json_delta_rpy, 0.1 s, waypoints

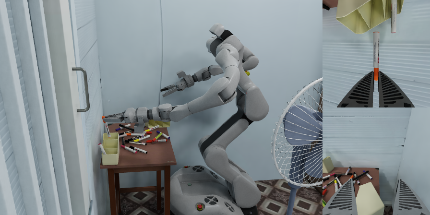R 329 -254 236, 92 1 -40, 1 -100 0, 119. L 699 265 259, 96 -25 -15, 24 97 -7, 12. Camera 559 1782 870, -10 -93 -34, -99 11 0

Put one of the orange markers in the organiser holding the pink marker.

{"left": {"position": {"x": 18.5, "y": -2.1, "z": -0.5}, "rotation": {"roll": -0.6, "pitch": -0.5, "yaw": 0.0}, "grip": 0.05}}
